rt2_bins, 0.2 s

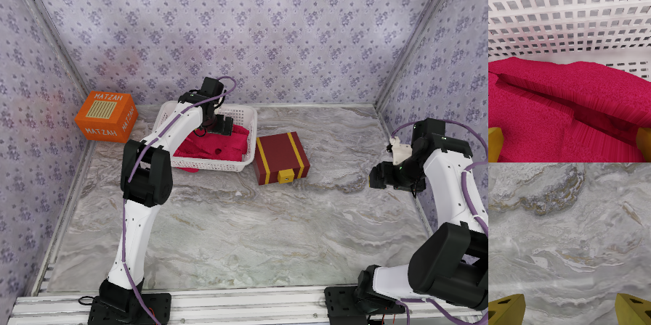R 265 -392 170, 25 -3 -97, -14 -99 0, 60. L 548 105 102, 47 -6 -88, -17 -99 -2, 90. Camera -122 35 848, 57 -4 -82, -4 -100 2

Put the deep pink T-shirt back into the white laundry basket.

0 128 128 128 128 128 128 92 124 128 124 127 127 127 8
